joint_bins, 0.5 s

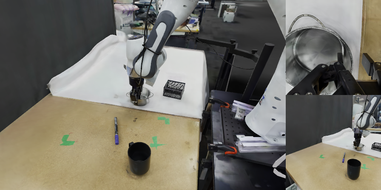R joints -13 41 3 -118 -2 159 -10, 563 -102 48, -1 0 -100, -1 100 0, 39. Camera 324 585 622, 23 -77 -59, -96 -29 0

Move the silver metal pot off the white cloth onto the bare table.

128 129 128 129 128 129 128 105
